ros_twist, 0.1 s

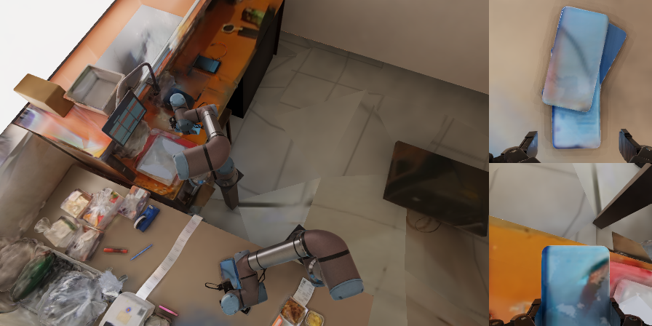R -46 -667 155, 0 1 -100, 82 57 0, 72. L 443 200 123, -3 2 -100, -93 38 4, 88. Camera 296 129 1608, -26 -24 -93, -68 73 0

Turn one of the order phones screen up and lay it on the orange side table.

right_twist: {linear: {x: -0.176, y: -0.093, z: -0.167}, angular: {x: 0.01, y: 0.00, z: -0.37}}
right_gripper: {position: 0.052}
left_twist: {linear: {x: 0.000, y: 0.000, z: 0.000}, angular: {x: 0.00, y: 0.00, z: 0.00}}
left_gripper: {position: 0.088}
